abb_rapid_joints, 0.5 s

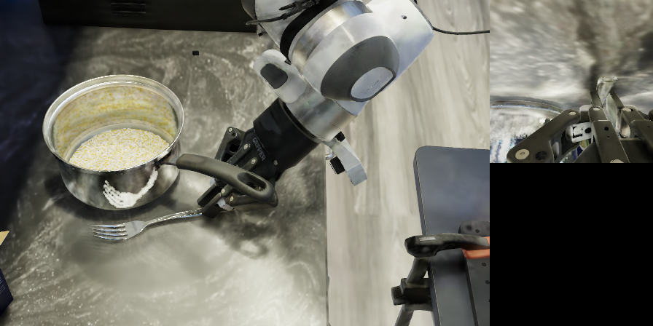R joints 3 31 -32 -141 120 129 -157, 466 -172 15, 67 25 -70, -36 93 -1, 13. Camera 400 428 733, 3 -68 -73, -100 -4 0
MoveAbsJ [2.8,31.5,-31.7,-141.1,119.7,128.6,-157.3], vmax, fine, tool0;
g_MoveTo 13.2;

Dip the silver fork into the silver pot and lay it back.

MoveAbsJ [3.0,31.4,-31.9,-141.4,119.7,128.4,-157.2], vmax, fine, tool0;
g_MoveTo 31.6;
